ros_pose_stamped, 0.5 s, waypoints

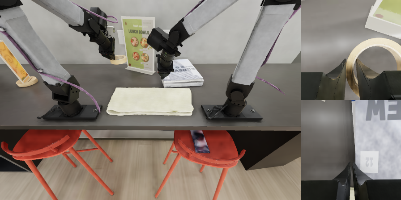R 234 -58 46, 63 8 -78, 4 -100 -7, 3. L 361 237 106, 75 -10 -65, -12 -99 1, 16. Camera -328 2 343, 77 1 -64, 1 -100 0
right_pose: {position: {x: 0.2338, y: -0.0578, z: 0.0464}, orientation: {x: -0.942, y: -0.009, z: -0.333, w: 0.038}}
right_gripper: {position: 0.0028}
left_pose: {position: {x: 0.3605, y: 0.2367, z: 0.1064}, orientation: {x: 0.908, y: -0.054, z: 0.414, w: 0.028}}
left_gripper: {position: 0.0157}

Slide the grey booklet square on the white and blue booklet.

right_pose: {position: {x: 0.2349, y: -0.0702, z: 0.0414}, orientation: {x: -0.943, y: -0.012, z: -0.333, w: 0.017}}
right_gripper: {position: 0.0049}
left_pose: {position: {x: 0.3636, y: 0.2355, z: 0.1113}, orientation: {x: 0.905, y: -0.054, z: 0.421, w: 0.031}}
left_gripper: {position: 0.0000}
